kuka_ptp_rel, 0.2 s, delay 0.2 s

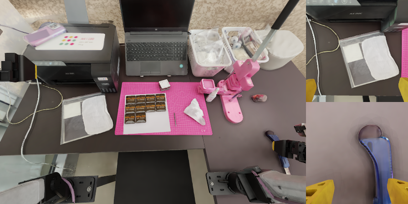R joints -78 87 46 -46 -25 -69, 117 -531 55, 42 4 -91, -13 -99 -10, 59. L joints 13 78 97 -81 5 11, 285 358 313, 47 2 -88, 2 -100 -1, 94. Camera 56 0 562, 48 -3 -88, -3 -100 2

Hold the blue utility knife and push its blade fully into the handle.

R: PTP_REL {A1 0.03, A2 0.07, A3 -0.04, A4 0.11, A5 0.05, A6 -0.13}
R: GRIP(59.5)
L: GRIP(94.4)
